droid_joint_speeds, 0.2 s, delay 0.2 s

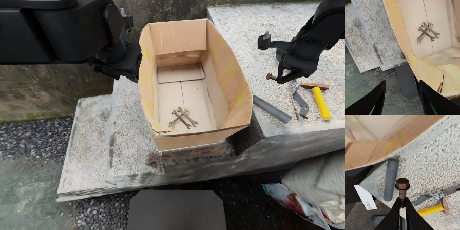R joints -92 55 108 -99 -83 14 75, 528 -286 111, 1 -4 -100, 86 -52 3, 8. L joints 84 -38 -93 123 92 73 -68, 507 147 139, 19 -3 -98, -21 -98 -1, 49. Torso joints 13. Base. Camera 218 25 437, 50 0 -86, 0 -100 0

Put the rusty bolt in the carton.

[0.09, -0.72, -0.08, 0.21, -0.14, -0.62, 0.09, 1.00, 0.00, 0.00, 0.00, 0.00, 0.00, 0.00, 0.00, 0.50, 0.000, 0.000, 0.000, 0.00]
